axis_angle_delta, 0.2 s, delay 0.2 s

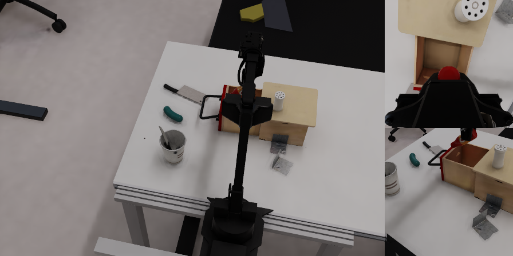R 374 26 164, -8 3 -100, -98 -20 7, 27. Camera -529 -17 1118, 60 13 -79, 21 -98 -1

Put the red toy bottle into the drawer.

position: 2.0 -1.0 -3.0; rotation: -0.19 -0.33 -0.93 12.2; gripper: 0.0
